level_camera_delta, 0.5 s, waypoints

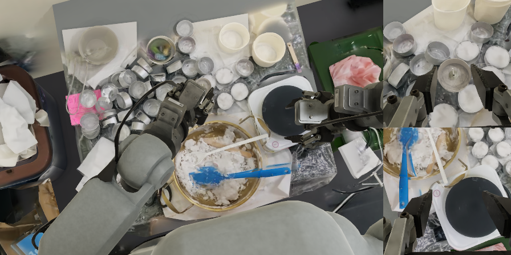R 190 1142 187, -48 88 4, 2 -3 100, 60. L 23 1228 280, 34 72 60, 87 -1 -49, 38. Camera 1289, 0 99 15, 100 0 0

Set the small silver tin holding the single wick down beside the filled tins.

R500500500500500500501 L510524516500500500494
